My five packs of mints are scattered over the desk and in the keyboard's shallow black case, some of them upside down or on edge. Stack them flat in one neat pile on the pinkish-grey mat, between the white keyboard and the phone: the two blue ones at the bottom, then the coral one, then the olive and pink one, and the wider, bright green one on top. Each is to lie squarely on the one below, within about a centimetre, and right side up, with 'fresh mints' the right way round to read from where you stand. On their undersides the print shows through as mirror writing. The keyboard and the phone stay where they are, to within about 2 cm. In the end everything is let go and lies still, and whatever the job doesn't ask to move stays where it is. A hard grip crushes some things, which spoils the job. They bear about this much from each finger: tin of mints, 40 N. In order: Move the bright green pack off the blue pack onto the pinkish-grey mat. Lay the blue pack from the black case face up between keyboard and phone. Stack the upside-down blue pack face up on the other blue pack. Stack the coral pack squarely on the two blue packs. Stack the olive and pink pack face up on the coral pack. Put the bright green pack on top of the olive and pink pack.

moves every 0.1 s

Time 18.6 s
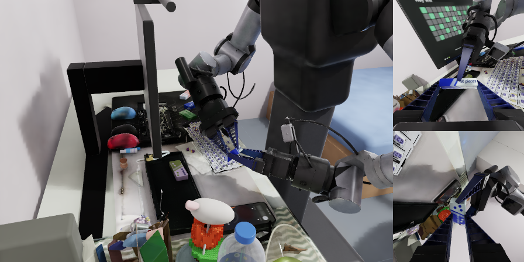C531 R523612406537555425578437492028e534577517 L522610407411492544538538584086e607558349

L500500500500500500519
L500500500500500500516
hold
hold
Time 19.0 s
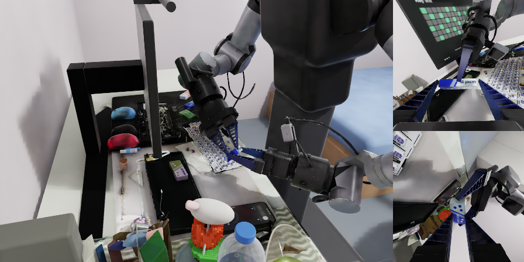C531 R523612406537555425578438492028e534577517 L522610408411492544538538584102e607558349

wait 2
L508501496
L516502492
L523499485499500499460
Re494497504 L525493479499500499460
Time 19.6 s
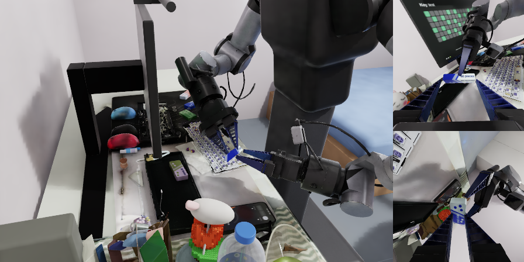C531 R523612405536555425578438492028e533577518 L528609403411492544538539584079e609555347

Re494497504 L524490479500500499474
R497499503 L517484480500501499493
R493497506 L512478478
R489497508 L509474476
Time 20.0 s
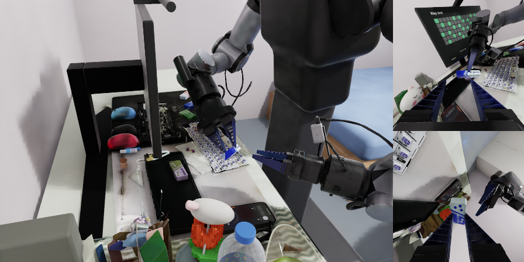C531 R521611407536555425578438492028e531576519 L534602393411492545539538584063e611545342

R492498505 L506484485
R494505505503496506490 L502494495
R494512506507491511490
R500519503508489513490
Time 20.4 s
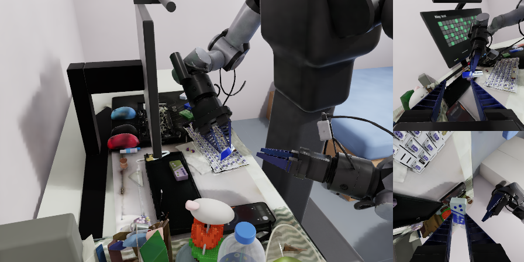C531 R518614409535564431584447494028e527574518 L535599391411492545539538584063e611541340

R507523498508489514490
R513524496508489513490
R512522495507489513490
R509517497508489513490
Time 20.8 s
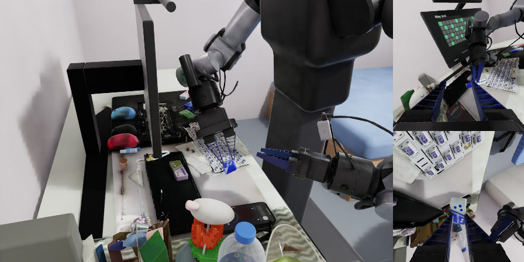C531 R522624408531578445594465503028e523572512 L535599391411492545539538584063e611541340

R507512498508489513490
R505508497507489513490
R506509498508489513490
R506509498508489513490
